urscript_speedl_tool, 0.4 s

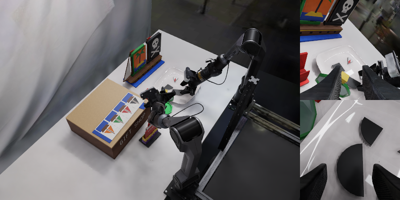R 185 1107 939, -65 76 7, 8 -2 100, 54. L 50 958 797, 11 27 96, 83 -55 7, 26. Camera 1158, 0 79 61, 100 0 0

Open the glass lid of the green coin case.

speedl(in_tool([-0.001, 0.000, -0.001, 0.00, 0.00, 0.00]), a=5) # right
rq_move(116) # right
speedl(in_tool([-0.055, -0.008, 0.051, -0.01, -0.24, 0.67]), a=5) # left
rq_move(187) # left
